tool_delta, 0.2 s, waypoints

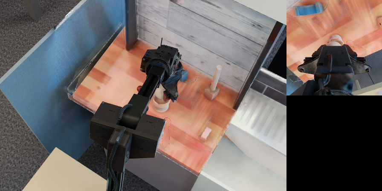R 47 809 402, 1 100 2, 46 2 -89, 37. Camera 897, 0 90 43, 100 0 0

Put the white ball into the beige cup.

R496503518498498500463
